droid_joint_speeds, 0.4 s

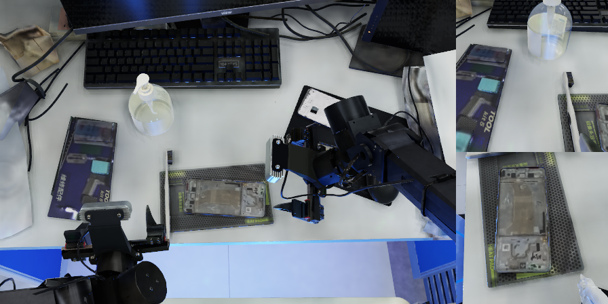R joints 18 86 55 -40 -35 -63, 264 -113 103, 3 63 -78, 100 -7 -2, 87. L joints -71 61 19 -14 -65 -52, 209 169 109, 91 7 -42, 7 -100 -1, 87. Camera -2 -4 866, 39 -2 -92, -1 -100 1

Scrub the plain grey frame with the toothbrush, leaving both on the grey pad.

done
